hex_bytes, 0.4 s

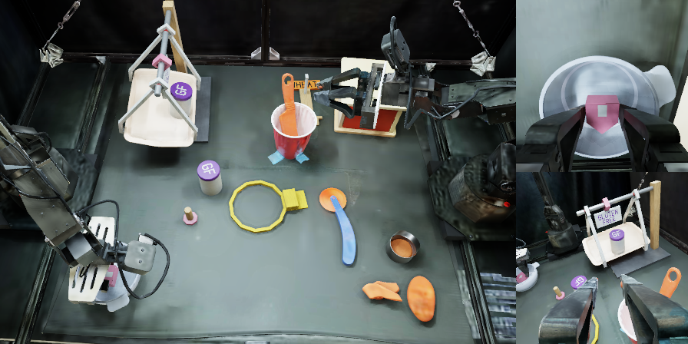R 116 552 513, -95 14 28, 30 20 93, 22. L -290 776 243, 0 100 -1, -4 -1 -100, 36. Camera 812, 0 85 52, 100 0 0

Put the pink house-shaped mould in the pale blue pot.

800800800800800800A407FB8057F98008008003B5
